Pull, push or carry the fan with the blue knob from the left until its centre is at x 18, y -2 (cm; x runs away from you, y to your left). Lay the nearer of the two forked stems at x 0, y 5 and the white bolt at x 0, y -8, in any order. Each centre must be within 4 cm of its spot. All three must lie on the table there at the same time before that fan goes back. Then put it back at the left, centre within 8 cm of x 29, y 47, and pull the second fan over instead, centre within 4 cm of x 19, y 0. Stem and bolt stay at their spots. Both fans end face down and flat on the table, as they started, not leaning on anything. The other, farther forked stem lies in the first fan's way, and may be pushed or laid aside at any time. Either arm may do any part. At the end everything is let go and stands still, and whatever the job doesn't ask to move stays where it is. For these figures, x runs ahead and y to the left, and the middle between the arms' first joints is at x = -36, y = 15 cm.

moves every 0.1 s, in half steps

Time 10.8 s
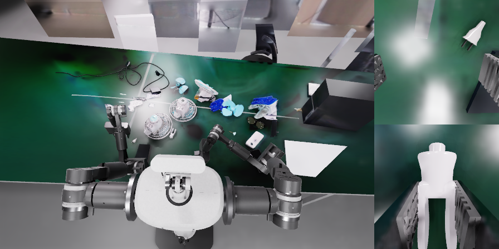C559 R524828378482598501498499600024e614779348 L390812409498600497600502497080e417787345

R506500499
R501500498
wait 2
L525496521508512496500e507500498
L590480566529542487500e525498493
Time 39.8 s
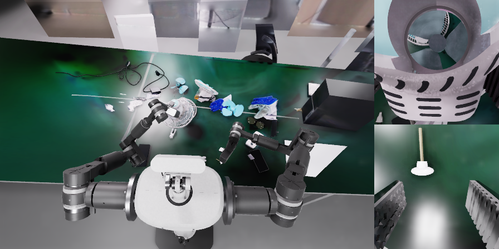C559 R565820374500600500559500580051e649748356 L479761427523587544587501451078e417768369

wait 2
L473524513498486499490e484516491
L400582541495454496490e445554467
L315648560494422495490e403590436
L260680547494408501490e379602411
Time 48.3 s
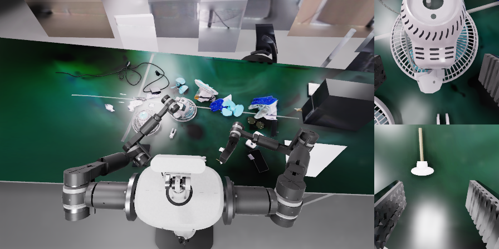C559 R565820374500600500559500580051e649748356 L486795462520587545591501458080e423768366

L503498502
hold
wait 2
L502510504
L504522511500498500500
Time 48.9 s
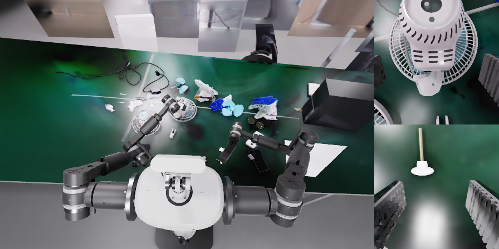C559 R565820374500600500559500580051e649748356 L487796463520587545591501458080e423767367

L503520510e471490519
L504518508e462486524
L494520515503498502500
L497520510
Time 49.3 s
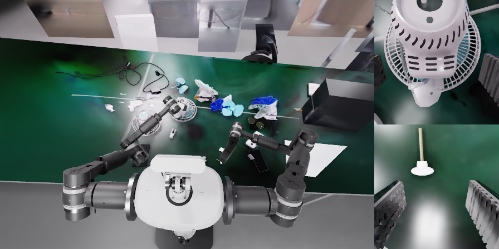C559 R565820374500600500559500580051e649748356 L488800465520586546591500459080e420765370

L502518507e480486517
L504516508e473480523
L494514515
L497512510
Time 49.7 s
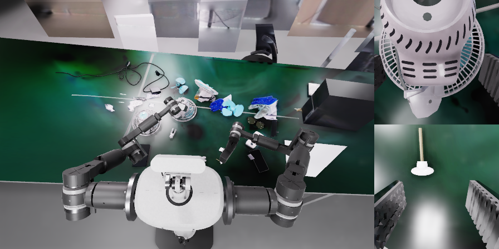C559 R565820374500600500559500580051e649748356 L489803467520586546591500459080e417763372

L501512506
L504510505e483482517
L504510505e479478522
L494506511
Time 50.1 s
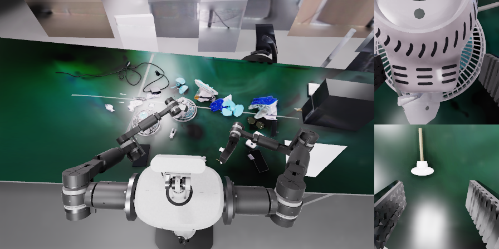C559 R565820374500600500559500580051e649748356 L490806468520586546591500459080e415761375

L497508508
L500508503
L502506501
L500506503e493488510
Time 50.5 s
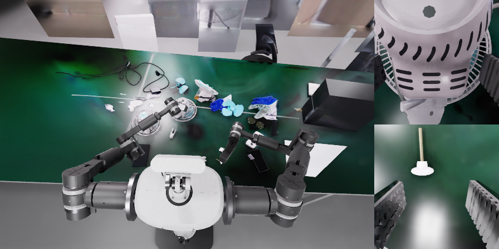C559 R565820374500600500559500580051e649748356 L490807468520586546591500459080e414760375

L500506503e492486511
L498504506
L499504504
L502504501
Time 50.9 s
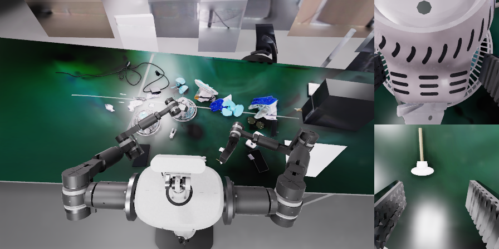C559 R565820374500600500559500580051e649748356 L489808469520586546591501459080e413759376

L502504501
L500504503
L500504503
L502504501
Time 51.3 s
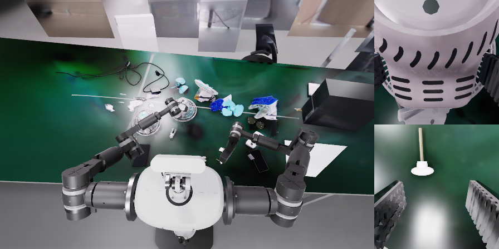C559 R565820374500600500559500580051e649748356 L489809470520586546591501460080e414759376

L502504501
L500504503
L500504503
L502504501
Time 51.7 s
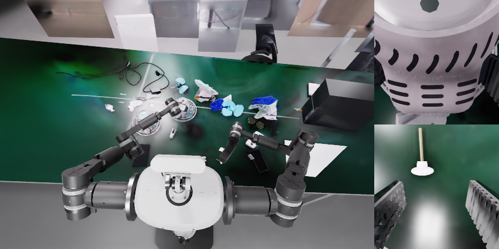C559 R565820374500600500559500580051e649748356 L489810470520586546591501460080e414759376

hold
hold
hold
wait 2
L500500500500498500460
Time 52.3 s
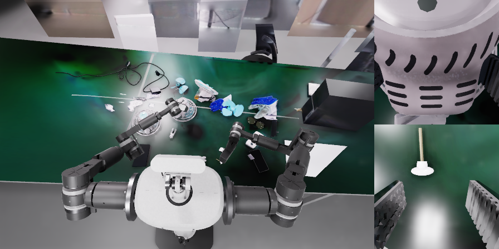C559 R565820374500600500559500580051e649748356 L490810470520586546592501460078e414759376

L500500500500498500460
L500502500500500500460
L500500500500500500460
L499500502500500500460
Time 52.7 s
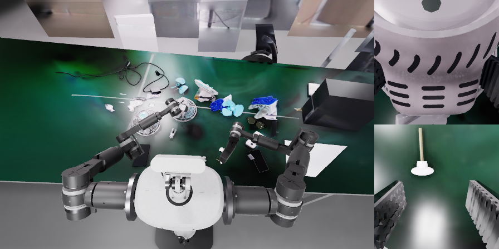C559 R565820374500600500559500580051e649748356 L490810470520586546592501460075e414759376

L499490502
L500480500
L500476500
L500474503
